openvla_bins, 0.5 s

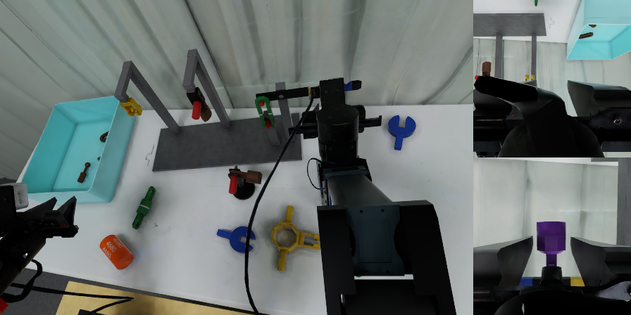R 200 -107 667, 15 -62 77, -97 8 25, 44. L -339 88 604, 17 -55 82, -97 8 25, 44. Camera 705, -26 -49 -84

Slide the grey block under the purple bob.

124 151 108 127 128 128 140 128 128 128 128 128 128 136
